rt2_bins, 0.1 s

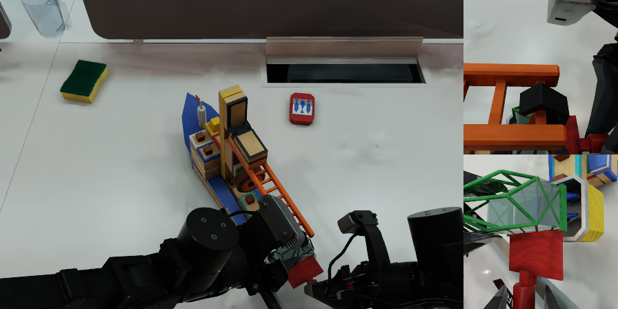R 189 -126 113, 14 78 -61, 37 -61 -70, 27. L 236 -85 137, 40 -78 -48, -88 -47 5, 28. Camera -3 -8 719, 57 2 -82, 3 -100 0

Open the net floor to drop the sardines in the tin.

0 128 128 128 128 128 128 174 128 128 128 128 128 128 124
